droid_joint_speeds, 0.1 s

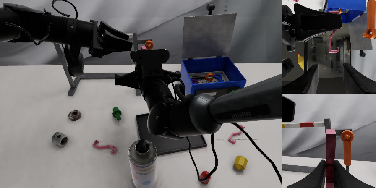R joints 48 116 -64 48 -53 -25, 452 2 188, 97 21 -11, 19 -97 -11, 9. L joints -9 114 -90 -77 63 -80, 436 44 264, 22 -91 -36, 97 25 -3, 33. Camera 16 -12 480, 73 4 -68, 1 -100 -5

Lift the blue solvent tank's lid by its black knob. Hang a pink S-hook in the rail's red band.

[0.05, 0.25, -0.47, 0.30, 0.02, -0.35, 1.00, 0.10, -0.51, 0.34, 0.00, -0.05, 0.00, 0.66]
